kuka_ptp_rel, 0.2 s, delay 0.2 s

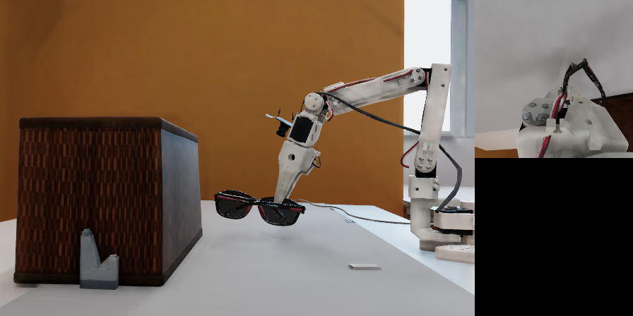R joints 18 -9 23 53 -86, 218 -79 59, 35 -13 -93, 29 96 -2, 3. Camera 233 565 112, 9 -100 1, -100 -8 2

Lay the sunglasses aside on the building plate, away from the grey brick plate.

PTP_REL {A1 3.91, A2 15.91, A3 -22.02, A4 5.51, A5 4.31}
GRIP(0.0)
